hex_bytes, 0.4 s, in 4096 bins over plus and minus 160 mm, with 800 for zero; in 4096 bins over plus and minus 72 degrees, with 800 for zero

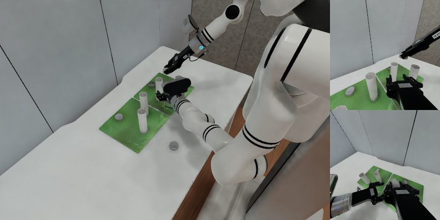R 9 564 765, -72 69 -6, 1 11 99, 34. L -4 640 709, -34 40 85, 93 -3 38, 49. Camera 747, 0 73 68, 100 0 0

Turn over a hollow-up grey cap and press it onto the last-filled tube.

7C382987A7BC8097879E47CF80986580C7F081533F
